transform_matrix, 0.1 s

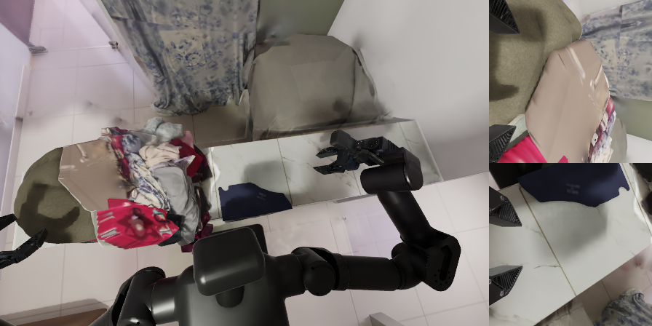R 331 -397 202, 18 36 -92, 89 -46 -1, 49. L 266 545 292, 69 -43 -59, -51 -86 4, 103. Camera 152 -28 973, 27 -10 -96, -17 -98 6
right matrix: 0.428 0.886 0.181 0.331 0.809 -0.464 0.361 -0.397 0.403 -0.008 -0.915 0.202; gripper: 0.049
left matrix: 0.519 -0.508 0.687 0.266 -0.273 -0.861 -0.430 0.545 0.810 0.036 -0.585 0.292; gripper: 0.103

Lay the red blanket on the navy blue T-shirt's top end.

right matrix: 0.425 0.886 0.186 0.333 0.810 -0.464 0.358 -0.405 0.404 -0.002 -0.915 0.208; gripper: 0.050
